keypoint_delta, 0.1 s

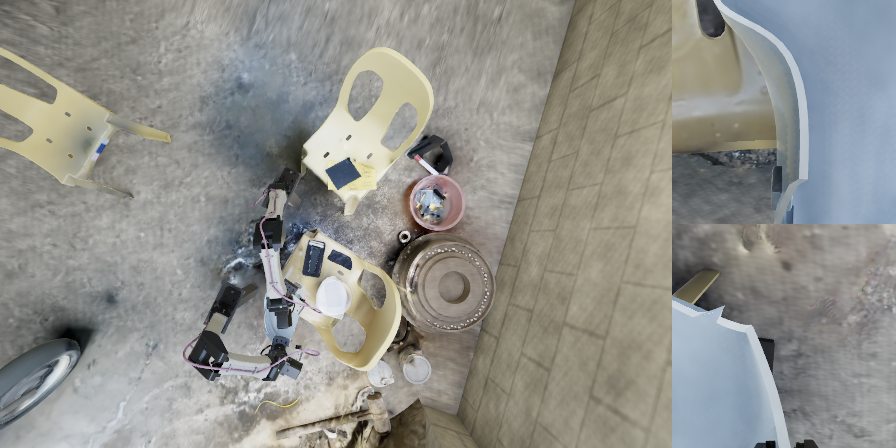R -240 1364 -442, -7 100 4, -28 2 -96, 5. L -222 1331 -225, -14 99 -3, -57 -10 -82, 62. Camera 1494, 0 100 5, 100 0 0

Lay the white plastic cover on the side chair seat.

R500500500499500495501500505 L498516499501500501496500494
